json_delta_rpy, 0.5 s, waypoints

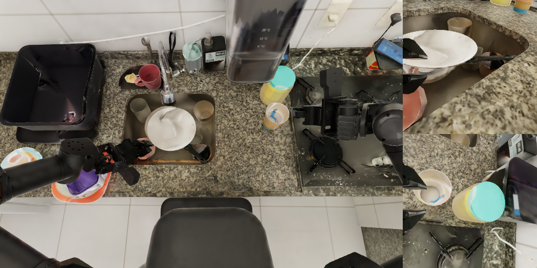R 485 -304 315, 49 19 -85, 16 -98 -13, 29. L 411 234 134, 43 -61 -67, -57 40 -72, 21. Camera 150 -1 1048, 33 3 -94, 1 -100 -2

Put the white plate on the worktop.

{"right": {"position": {"x": 0.0, "y": 0.0, "z": -0.1}, "grip": 0.28}, "left": {"position": {"x": 17.4, "y": -26.4, "z": -28.6}, "rotation": {"roll": -0.1, "pitch": 0.2, "yaw": -0.2}, "grip": 0.21}}
